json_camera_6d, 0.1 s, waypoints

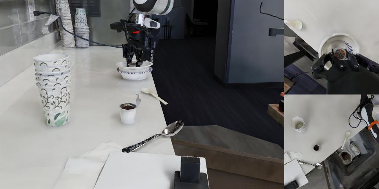R -37 -113 1197, -12 97 20, -73 -22 65, 49. Camera 324, 0 -95 -32
{"arm": {"position": [-0.037, -0.113, 1.197], "rotation": [-0.674, 0.064, -0.736, -0.729, -0.221, 0.648], "gripper": 0.049}}

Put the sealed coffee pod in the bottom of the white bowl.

{"arm": {"position": [-0.036, -0.114, 1.197], "rotation": [-0.677, 0.065, -0.733, -0.726, -0.219, 0.651], "gripper": 0.060}}
